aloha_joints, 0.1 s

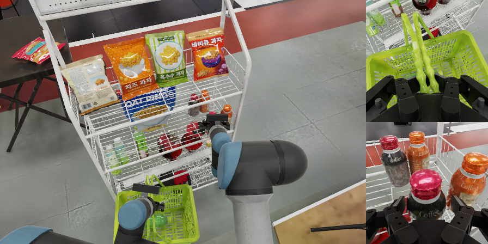R joints -199 -27 86 -207 -91 1, 841 -398 719, 80 -29 -53, -34 -94 0, 75. L joints -217 -51 122 -189 -86 -6, 563 5 701, 41 -23 -88, -50 -86 0, 0. Camera 160 24 1656, 60 -23 -77, -37 -93 -1
[-3.794, -0.897, 2.138, -3.298, -1.508, -0.112, 0.00, -3.465, -0.463, 1.496, -3.618, -1.593, 0.011, 0.88]

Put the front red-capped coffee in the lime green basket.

[-3.794, -0.897, 2.138, -3.298, -1.508, -0.112, 0.00, -3.462, -0.449, 1.485, -3.618, -1.592, 0.017, 0.40]
